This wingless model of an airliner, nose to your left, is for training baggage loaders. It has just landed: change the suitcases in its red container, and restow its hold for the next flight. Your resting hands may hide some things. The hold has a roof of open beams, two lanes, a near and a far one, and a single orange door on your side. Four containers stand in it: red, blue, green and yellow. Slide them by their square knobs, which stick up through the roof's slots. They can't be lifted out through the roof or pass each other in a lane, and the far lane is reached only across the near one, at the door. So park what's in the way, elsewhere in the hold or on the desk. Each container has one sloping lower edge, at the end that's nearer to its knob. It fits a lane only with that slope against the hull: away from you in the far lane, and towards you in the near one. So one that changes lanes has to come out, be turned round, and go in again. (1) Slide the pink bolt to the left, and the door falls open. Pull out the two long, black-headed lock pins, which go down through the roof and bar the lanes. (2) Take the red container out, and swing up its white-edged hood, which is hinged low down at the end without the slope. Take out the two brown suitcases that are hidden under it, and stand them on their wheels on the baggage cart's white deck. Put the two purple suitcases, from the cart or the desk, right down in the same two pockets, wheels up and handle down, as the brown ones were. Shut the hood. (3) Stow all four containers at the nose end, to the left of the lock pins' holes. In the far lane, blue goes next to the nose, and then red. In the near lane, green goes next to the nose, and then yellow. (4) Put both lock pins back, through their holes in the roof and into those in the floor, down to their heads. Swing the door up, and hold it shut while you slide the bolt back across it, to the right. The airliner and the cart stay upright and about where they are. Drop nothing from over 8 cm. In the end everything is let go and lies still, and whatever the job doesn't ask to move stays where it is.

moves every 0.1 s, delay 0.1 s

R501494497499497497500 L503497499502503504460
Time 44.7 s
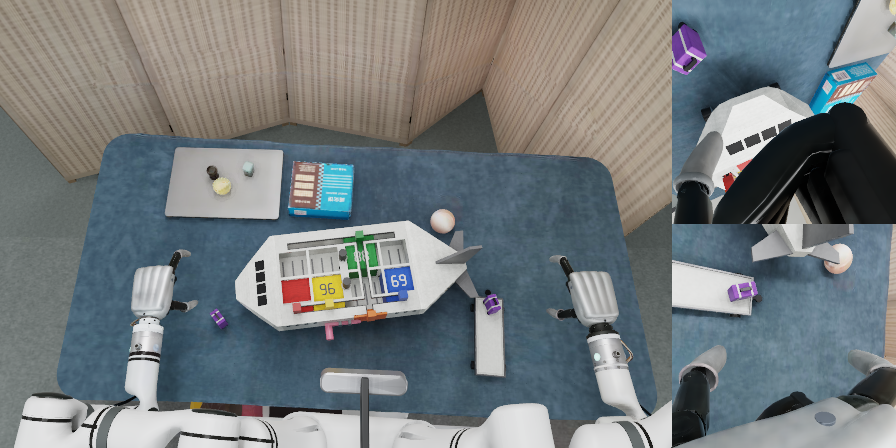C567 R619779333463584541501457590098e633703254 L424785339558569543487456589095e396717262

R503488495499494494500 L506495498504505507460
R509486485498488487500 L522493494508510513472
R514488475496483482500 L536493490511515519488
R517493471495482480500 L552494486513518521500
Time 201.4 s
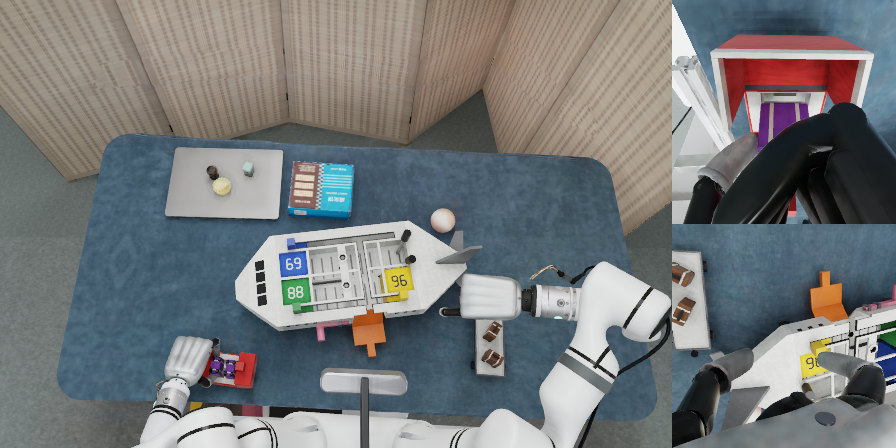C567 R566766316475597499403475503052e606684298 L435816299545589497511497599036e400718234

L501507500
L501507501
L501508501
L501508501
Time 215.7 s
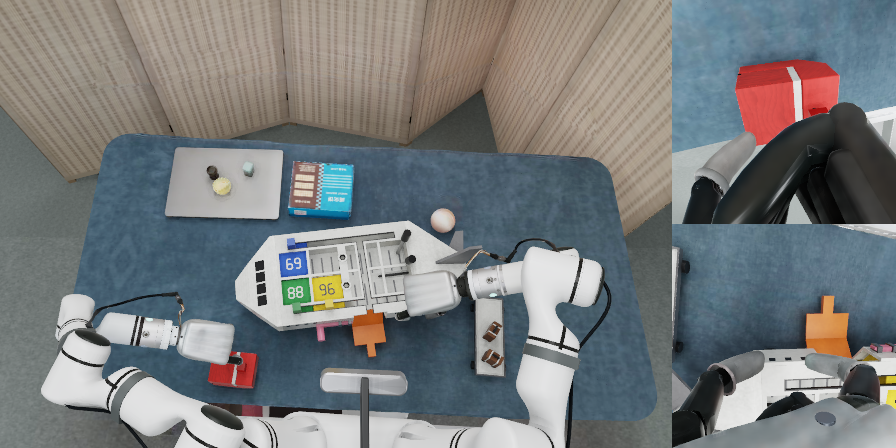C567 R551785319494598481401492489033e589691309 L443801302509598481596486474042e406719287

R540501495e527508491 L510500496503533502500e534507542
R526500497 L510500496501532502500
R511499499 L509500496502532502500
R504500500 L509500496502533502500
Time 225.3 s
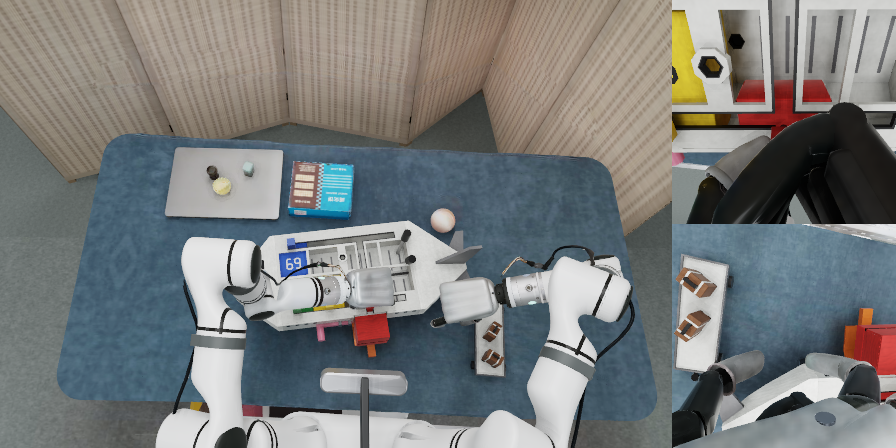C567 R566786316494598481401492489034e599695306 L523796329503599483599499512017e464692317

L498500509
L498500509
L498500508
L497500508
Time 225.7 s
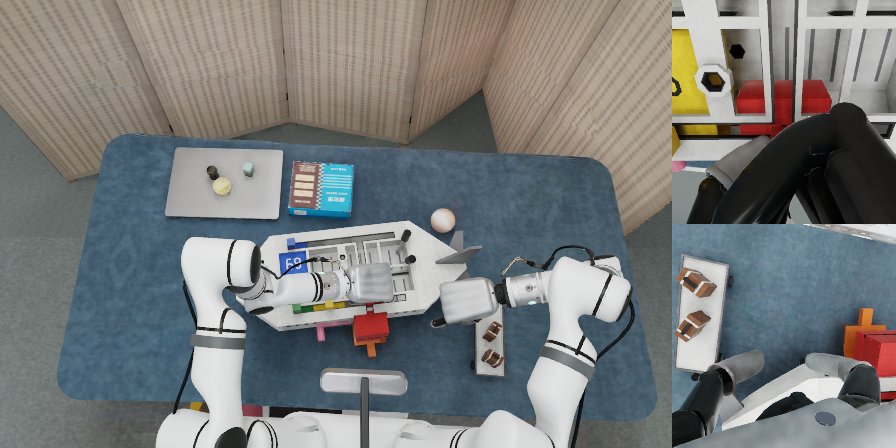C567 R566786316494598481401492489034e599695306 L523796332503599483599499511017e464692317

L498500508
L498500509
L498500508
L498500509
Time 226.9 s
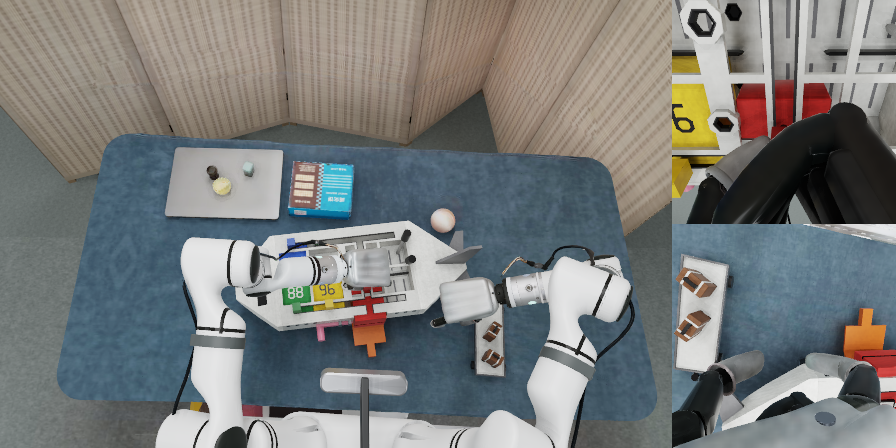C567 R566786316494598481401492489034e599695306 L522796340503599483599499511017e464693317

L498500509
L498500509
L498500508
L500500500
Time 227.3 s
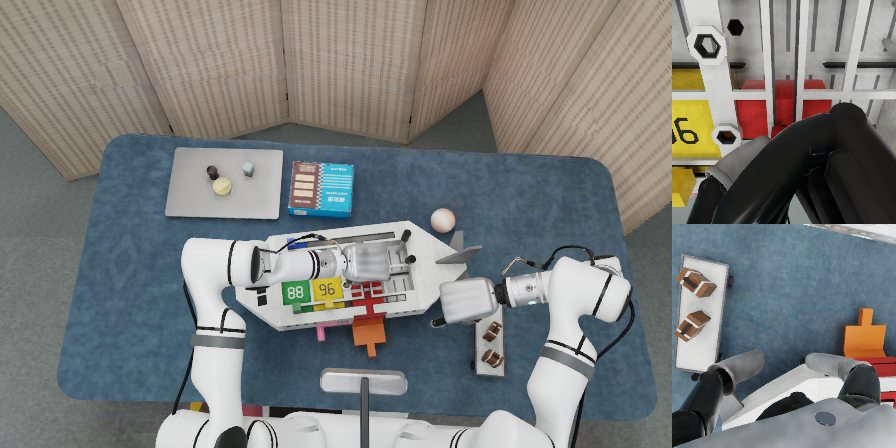C567 R566786316494598481401492489034e599695306 L521796344503599483599499512017e464694317

L500500500
hold
L500499502
hold
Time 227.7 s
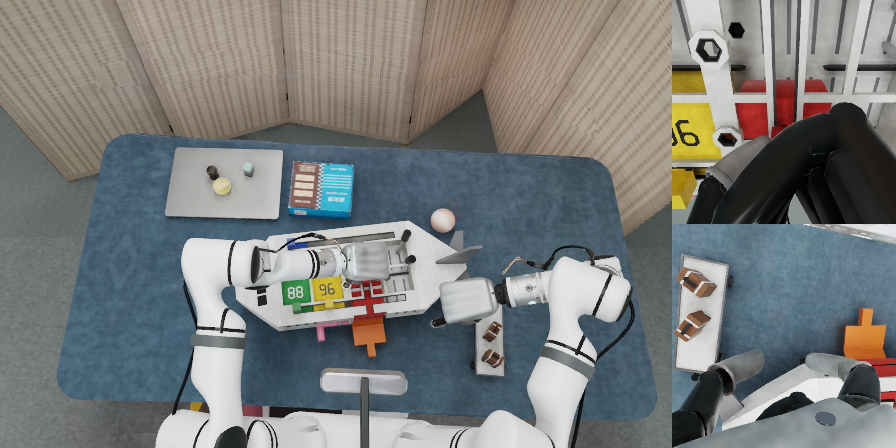C567 R566786316494598481401492489034e599695306 L521796344503599484599499512017e463694317

hold
L501500500
L501501499502501499490
L501501503
L500500505
L499500507
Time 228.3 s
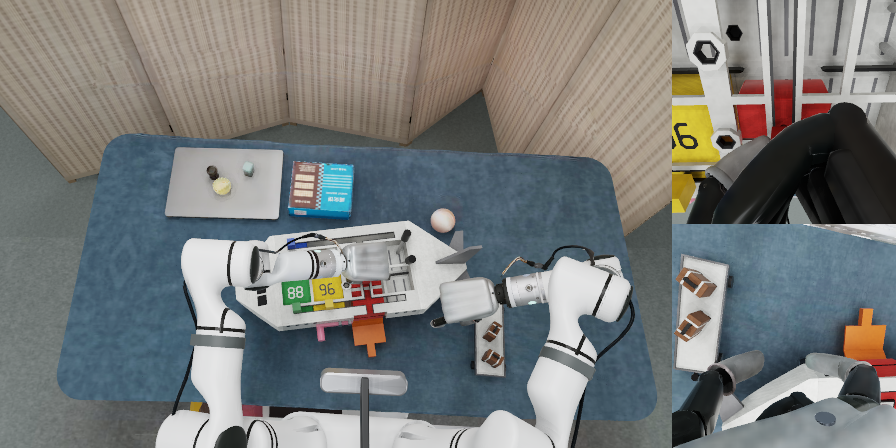C567 R566786316494598481401492489034e599695306 L521796344503599485599498511017e463695317

L498500508
L498500508
L498500508
L499500508
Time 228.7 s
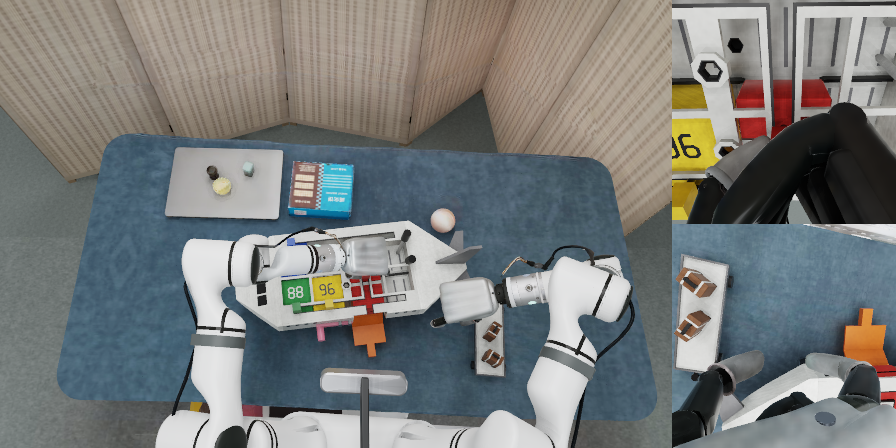C567 R566786316494598481401492489034e599695306 L521796347503599485599498511017e463695317

L499501508
L499501508
L498500507
L498500507
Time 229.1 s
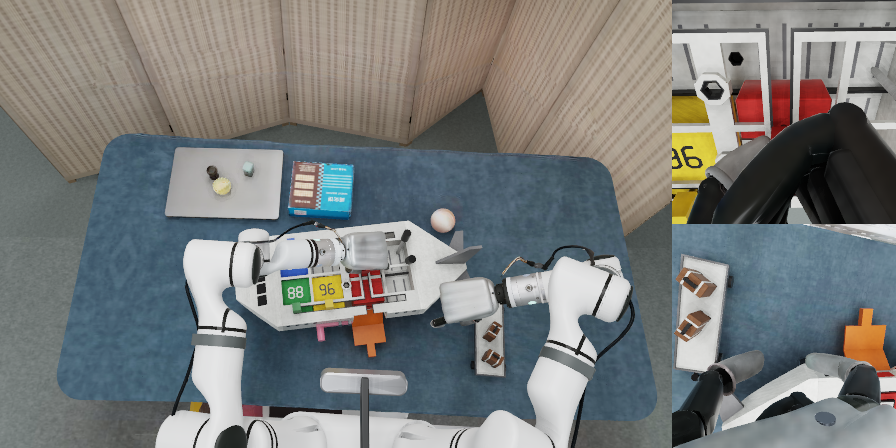C567 R566786316494598481401492489034e599695306 L521796350504599485599498511017e463697318

L498501507
L498501508
L498501507
L498501507
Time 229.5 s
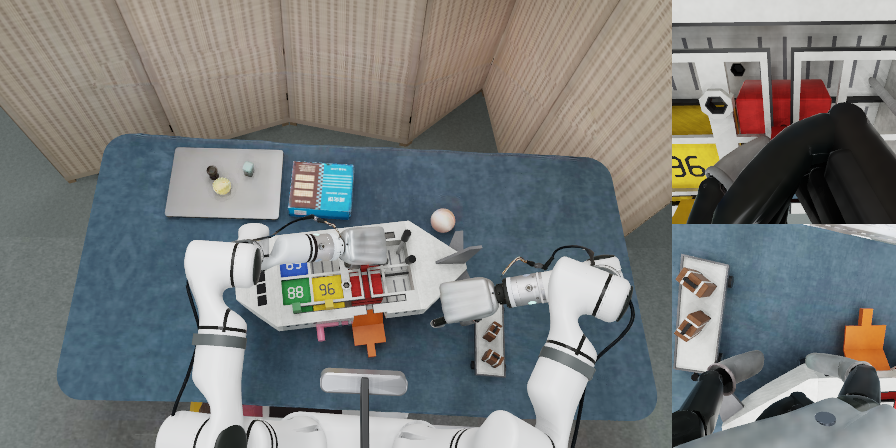C567 R566786316494598481401492489034e599695306 L520796353504599485599498511017e464698318

L498501507
L498501507
L498501507
L498501507
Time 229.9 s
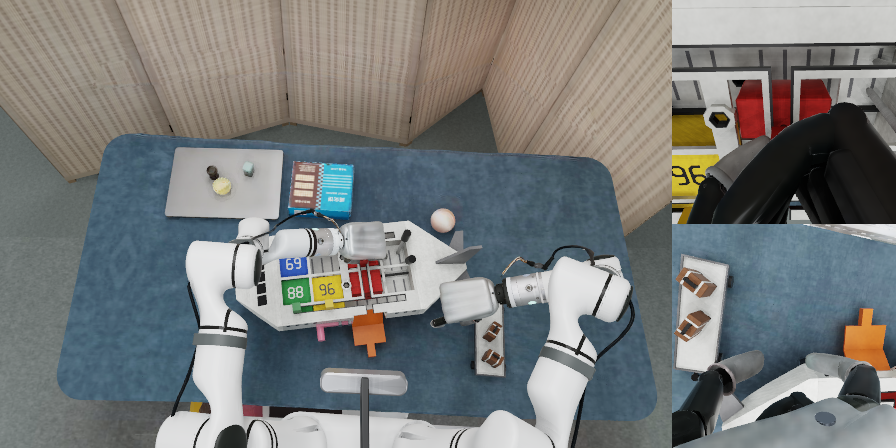C567 R566786316494598481401492489034e599695306 L520796356504599485599498511017e464699318

L498501508
L498501507
L498501507
L498501507
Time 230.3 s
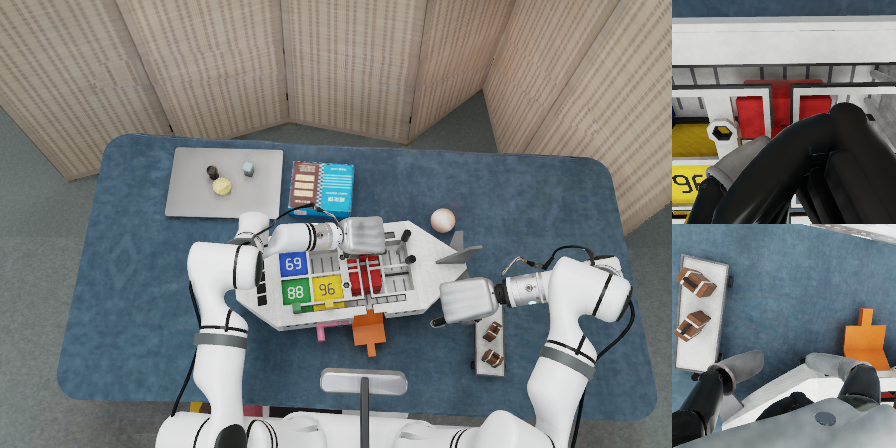C567 R566786316494598481401492489034e599695306 L520796359504599485599498511017e464701318

L498501507
L498501507
L498501508
L498501507
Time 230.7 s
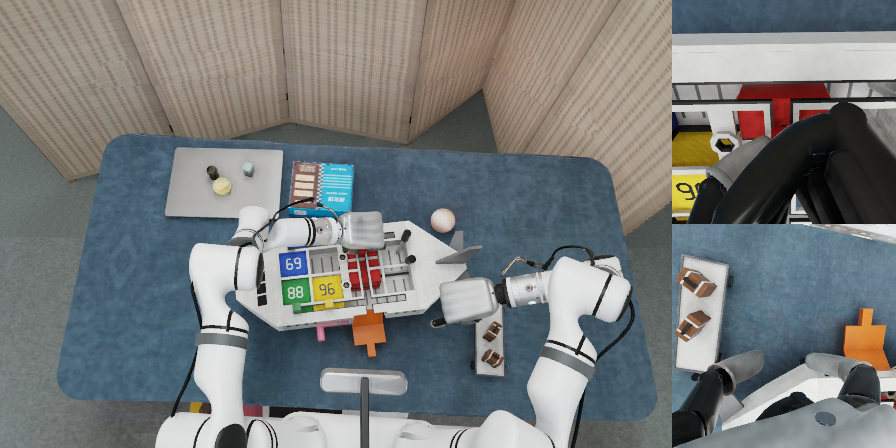C567 R566786316494598481401492489034e599695306 L519796362504599485599498511017e464703318

L498501507
L498501507
L498501507
L498501507
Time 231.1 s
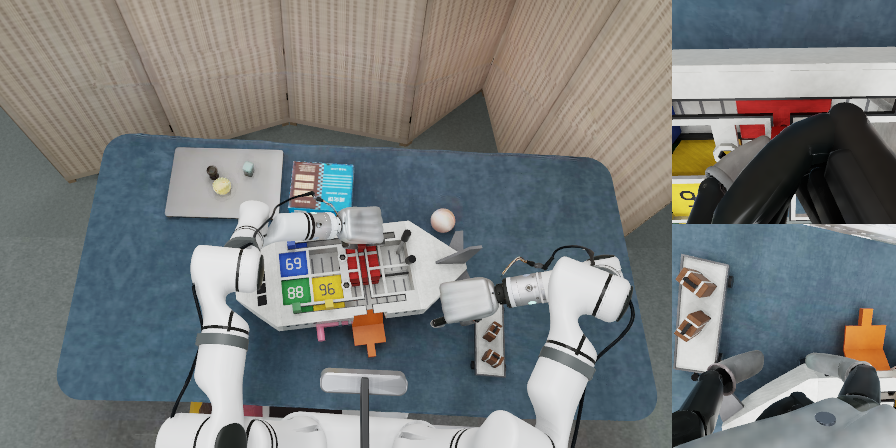C567 R566786316494598481401492489034e599695306 L519796365504599485599498511017e464706318

L498501507
L498501507
L498501507
L498501507
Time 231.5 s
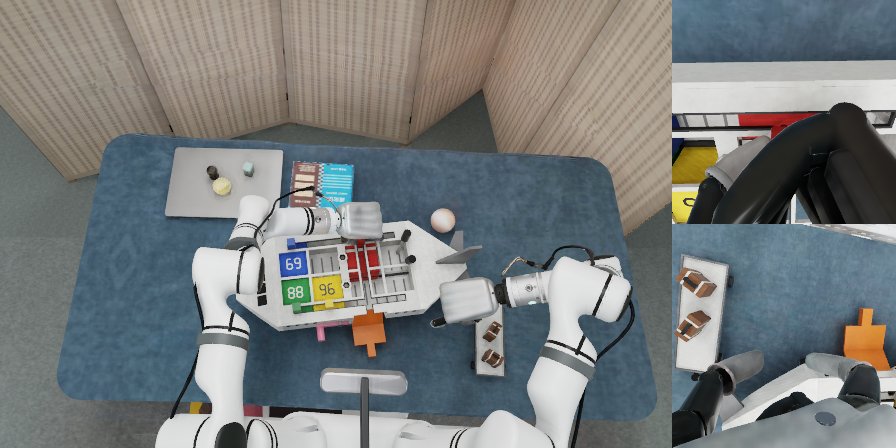C567 R566786316494598481401492489034e599695306 L519796368504599485599498511017e464708318

L498501507
L499501504
hold
hold
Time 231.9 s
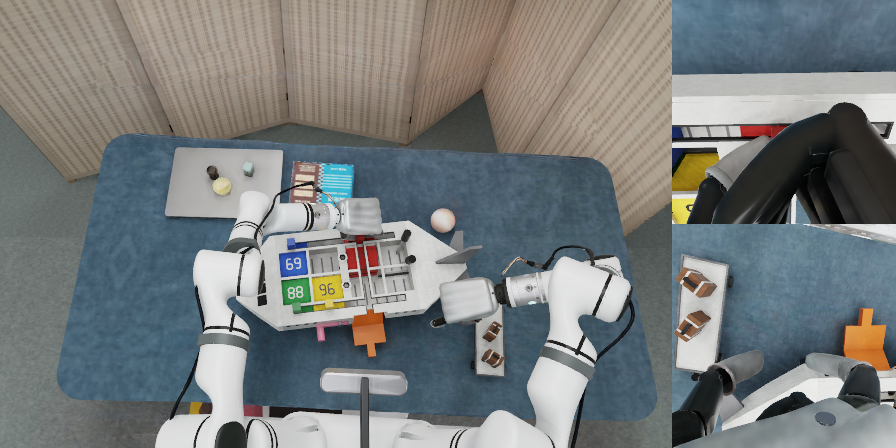C567 R566786316494598481401492489034e599695306 L518796370504599485599498511017e463711318

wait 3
L499500501500499501490
L498500501
L496500501
L493500500
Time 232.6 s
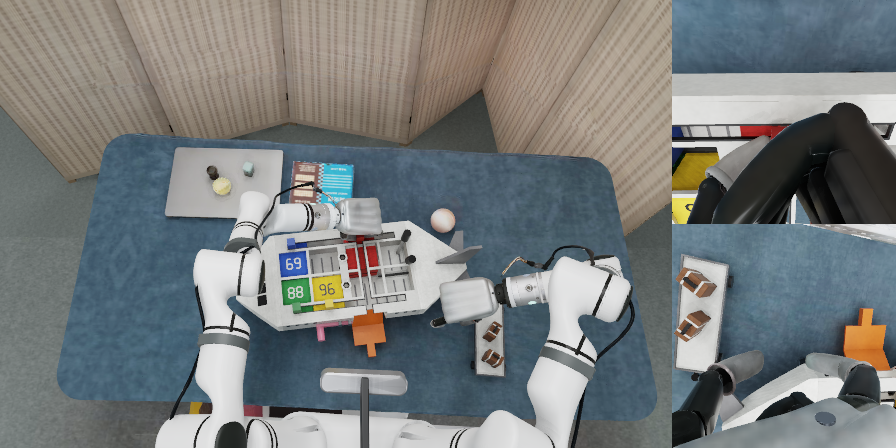C567 R566786316494598481401492489034e599695306 L518796370503599485599498511017e463710318

L491500500
L491500499
L491500499
L493500500
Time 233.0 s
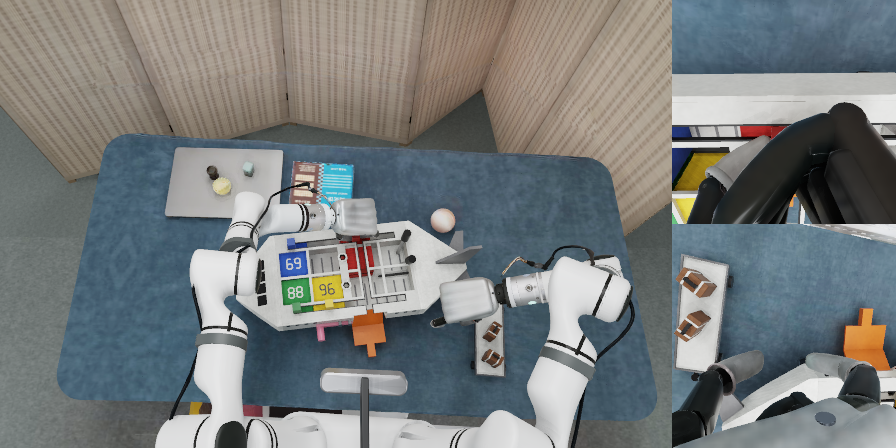C567 R566786316494598481401492489034e599695306 L515796370503599485599499511017e462710318

L496500500
hold
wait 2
L491500499
L484500498
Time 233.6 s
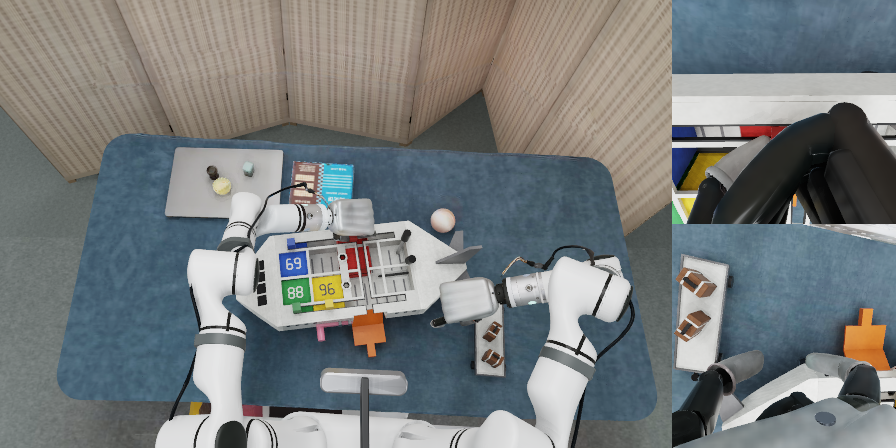C567 R566786316494598481401492489035e599695306 L514796370503599485599499511017e461710318

L477500497
L474500496
L472499495
L472499495
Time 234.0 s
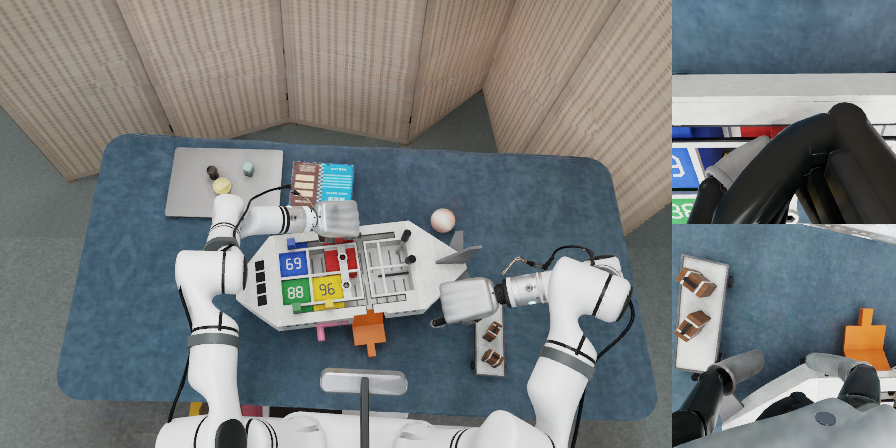C567 R566786316494598481401492489035e599695306 L504796368503599485599499511017e456709318

L478500497
L484500498
L493500499500500500527
L498500500500500500527
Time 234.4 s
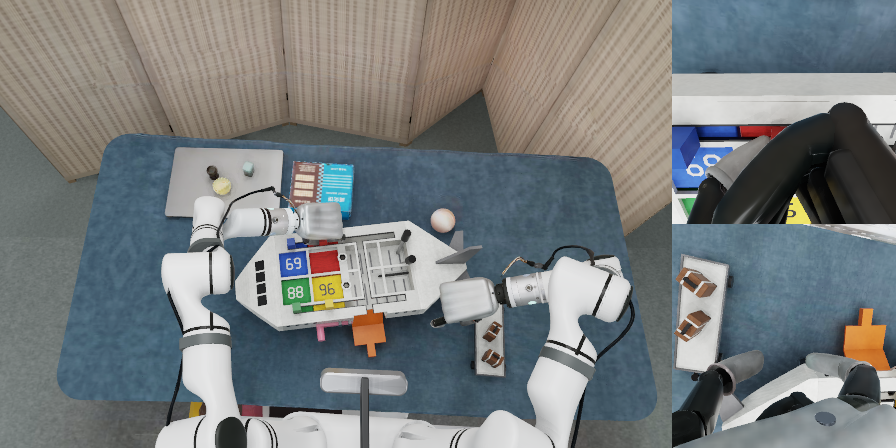C567 R566786316494598481401492489035e599695306 L496796367503599485599499512018e452709318

L500500500500500500517
L500500500500500500505
hold
hold
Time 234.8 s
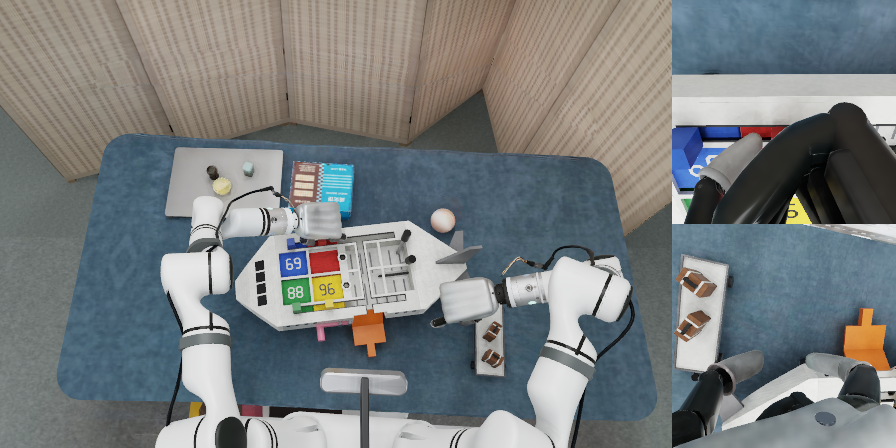C567 R566786316494598481401492489035e599695306 L496796368503599485599499511034e452708318

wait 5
L500488500
L500476500
L521470505499495499500
L542472506497489498500
L559478508497488497500
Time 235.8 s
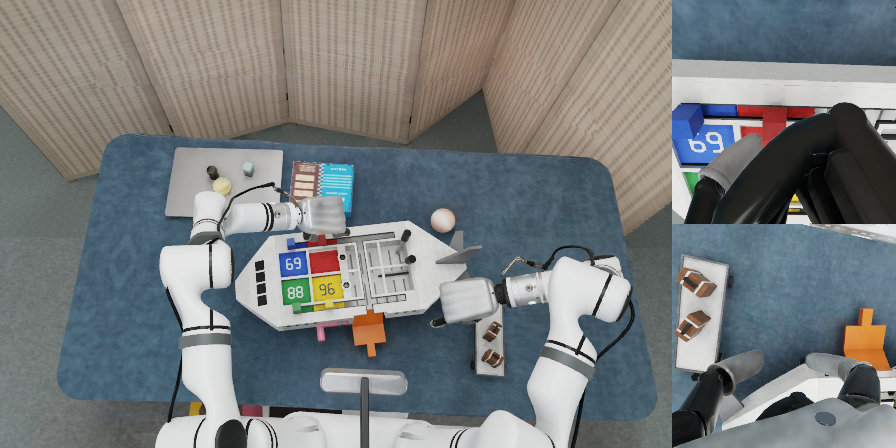C567 R566786316494598481401492489035e599695306 L501788367504598483599499517034e455700318

L562484510497489497500
L564492507496489498500
L565497506496489498500
L562503504496489498500
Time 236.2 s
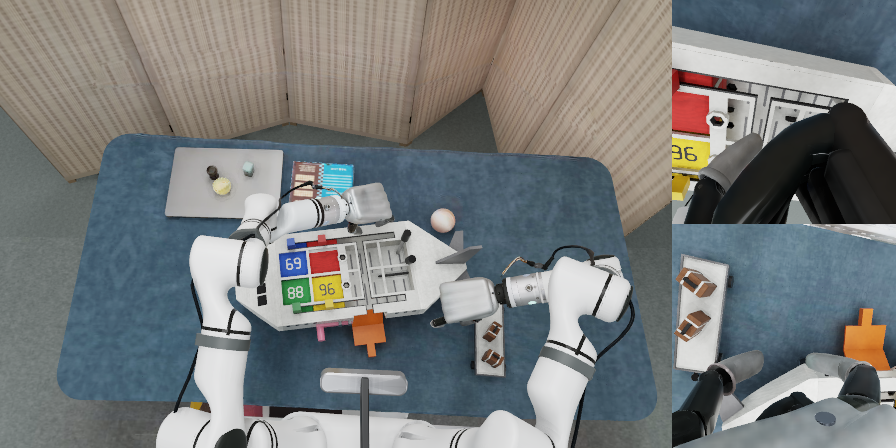C567 R566786316494598481401492489035e599695306 L526782370510597479594497534034e469692316

L558507504496489498500
L537516501497491498500
L517522497498494498500
L502524497498497500500
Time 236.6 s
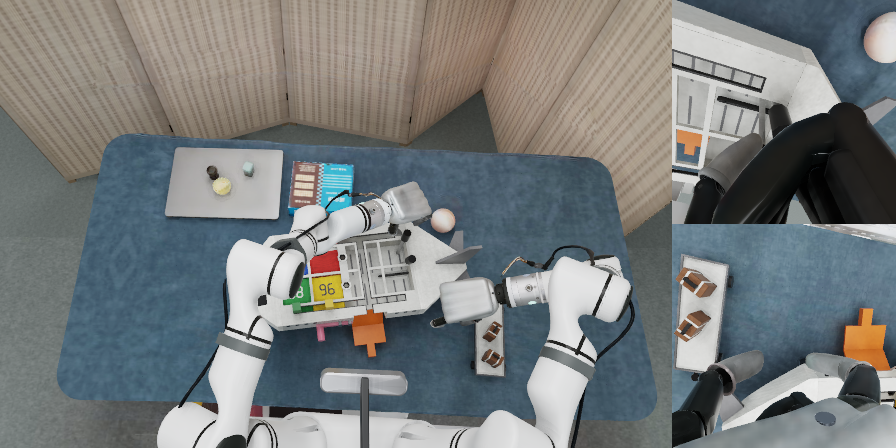C567 R566786316494598481401492489035e599695306 L545785371516596478589496545034e480695314

L501519497
L500510499
L500504499e495504502
hold
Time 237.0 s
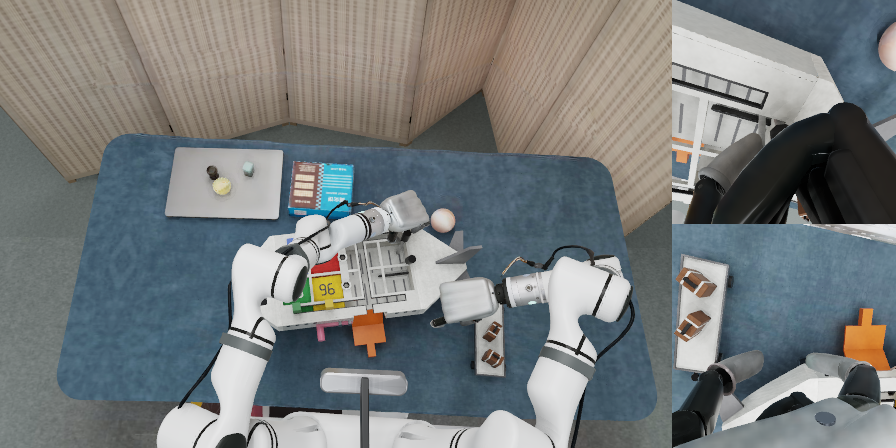C567 R566786316494598481401492489035e599695306 L545793370516596476588497547034e480701315

hold
L501498501
hold
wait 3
L500500500500500499464
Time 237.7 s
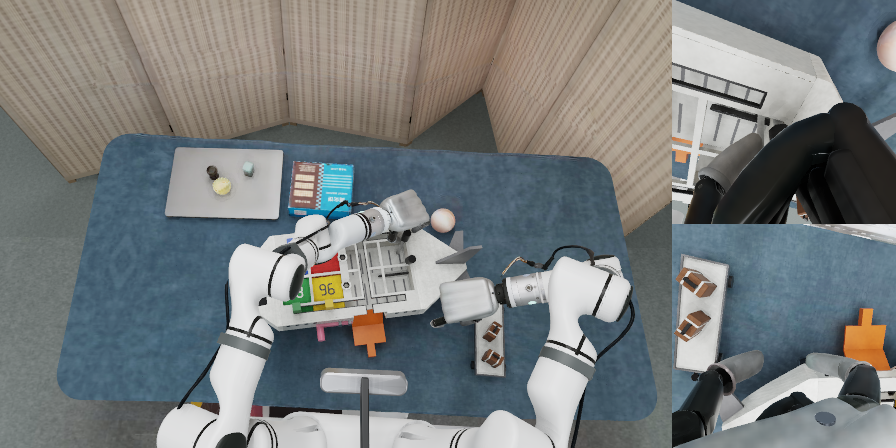C567 R566786316494598481401492489035e599695306 L545793370516596476588497548034e479701315

L500500500500500500464
L500500500500500500487
L500500500500500500487
L500500500500500500487
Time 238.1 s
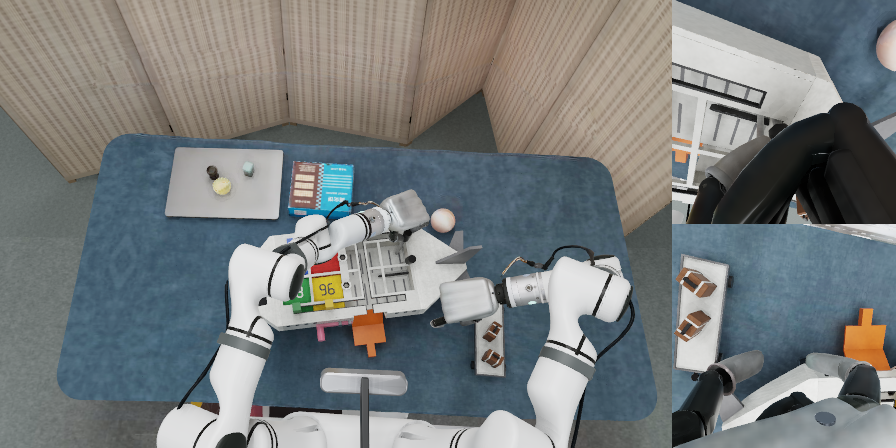C567 R566786316494598481401492489035e599695306 L545793370516596476588497547018e479700315

L500490500
L500480500
L501459501
L500446500
L492440499502500498490
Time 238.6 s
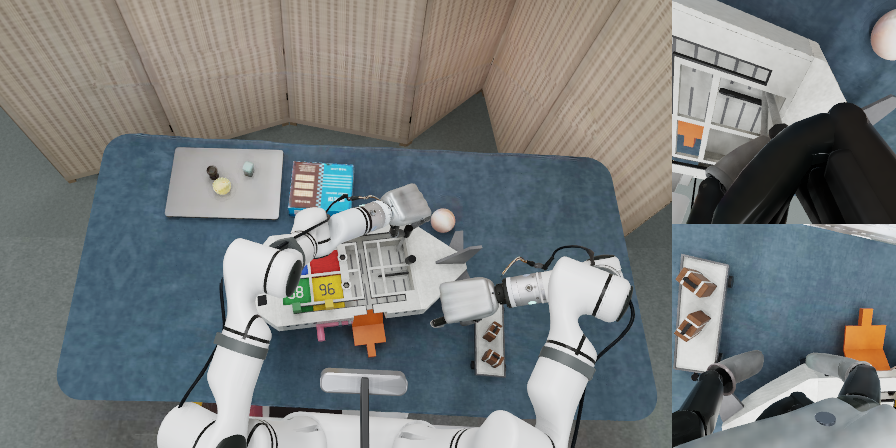C567 R566786316494598481401492489035e599695306 L545782370516596475588497548018e478691313

L481445494503500498490
L460465487504499497490
L444482482505499496490
L434499479502496495490
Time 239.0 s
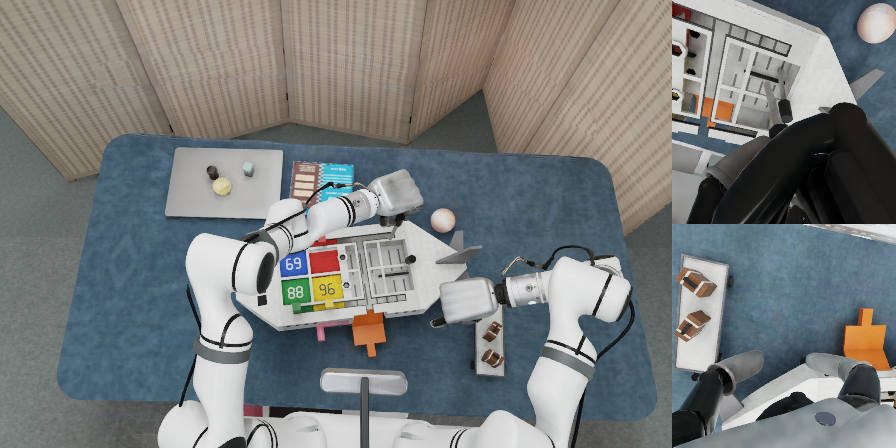C567 R566786316494598481401492489035e599695306 L533763366520596481588491546018e468675309

L437502481503497494490
L452512484503498495490e459511502
L465520489503498496490e468519506
L485519492500499497490
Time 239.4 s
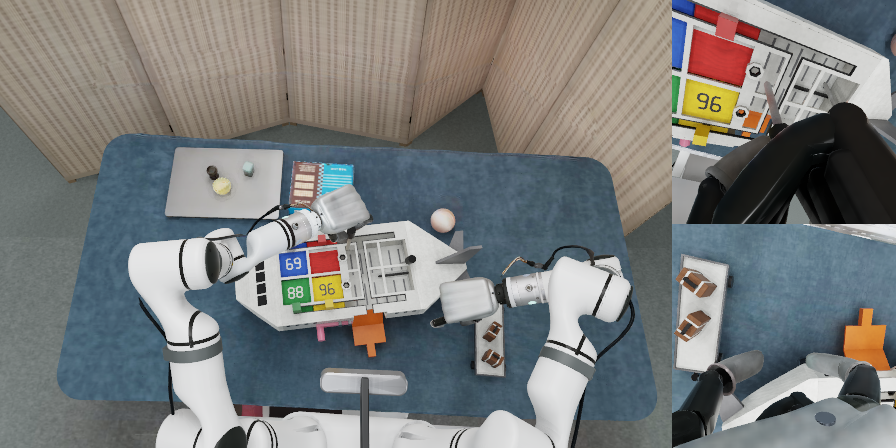C567 R566786316494598481401492489035e599695306 L510766360526596487586483548018e452675310

L496518496
L501510499
L501504499
hold
